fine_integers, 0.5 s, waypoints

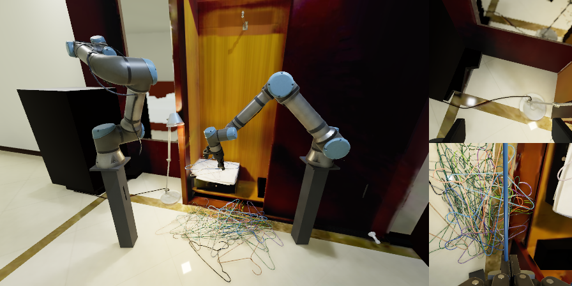R 118 -51 555, 19 -29 -94, 96 -13 24, 4. L 380 710 1082, 49 0 -87, 1 -100 0, 88. Camera -946 46 1149, 93 -3 -35, -3 -100 1
11753,-5087,55493,21314,17957,-609,369,38022,71016,108226,-30392,-110,-7924,8759

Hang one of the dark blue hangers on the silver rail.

16261,-7526,74406,19197,17916,2464,37,38023,71017,108228,-30392,-110,-7924,8760
